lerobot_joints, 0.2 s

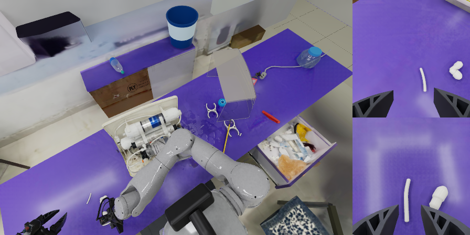R joints -17 -101 -12 -92 98 41 -32, 208 316 68, 8 59 -80, 99 -12 0, 24. L joints 46 13 -21 -82 -61 -4 -63, 341 476 142, 43 -55 -72, -78 -63 2, 49. Camera 82 29 1018, 39 -25 -89, -55 -84 0
{"right_j1.pos": -17.4, "right_j2.pos": -100.6, "right_j3.pos": -12.4, "right_j4.pos": -92.4, "right_j5.pos": 97.6, "right_j6.pos": 41.0, "right_j7.pos": -31.5, "right_grip.pos": 27, "left_j1.pos": 46.0, "left_j2.pos": 13.2, "left_j3.pos": -20.8, "left_j4.pos": -81.9, "left_j5.pos": -60.9, "left_j6.pos": -4.3, "left_j7.pos": -63.0, "left_grip.pos": 55}

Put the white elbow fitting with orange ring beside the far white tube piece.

{"right_j1.pos": -15.7, "right_j2.pos": -87.2, "right_j3.pos": -14.0, "right_j4.pos": -106.8, "right_j5.pos": 96.1, "right_j6.pos": 39.6, "right_j7.pos": -32.0, "right_grip.pos": 36, "left_j1.pos": 46.0, "left_j2.pos": 13.2, "left_j3.pos": -20.8, "left_j4.pos": -81.9, "left_j5.pos": -60.9, "left_j6.pos": -4.3, "left_j7.pos": -63.0, "left_grip.pos": 55}
